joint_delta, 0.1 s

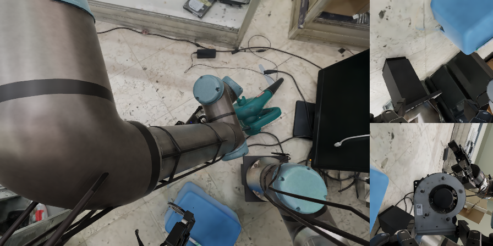R joints 202 -68 110 -71 -121 -127, -107 -5 300, 76 -52 -40, 52 10 85, 65. L joints 17 -66 120 -82 -117 -159, 82 59 237, -67 62 -41, -73 -46 51, 87. Camera 75 2 941, 17 2 -99, 0 -100 -2

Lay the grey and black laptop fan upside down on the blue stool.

R484440599309576712475 L500500500500500500501
